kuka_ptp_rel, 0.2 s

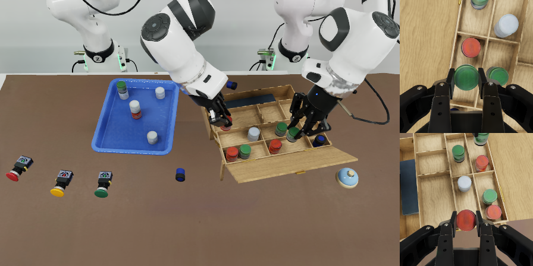R joints 22 14 15 -104 27 135 -70, 515 71 191, 0 50 -87, 100 1 1, 33. L joints -2 -4 -11 -124 -23 129 73, 547 263 173, 11 -32 -94, -94 -35 1, 33. Camera 1050 -25 873, -58 2 -81, 2 100 1

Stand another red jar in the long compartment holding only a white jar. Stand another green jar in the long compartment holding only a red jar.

R: PTP_REL {A1 -0.25, A2 0.09, A3 0.29, A4 0.03, A5 -0.09, A6 0.06, A7 0.03}
R: GRIP(19.9)
L: PTP_REL {A1 -0.05, A2 -0.01, A3 0.07, A4 -0.02, A5 0.01, A6 -0.02, A7 0.01}
L: GRIP(20.1)
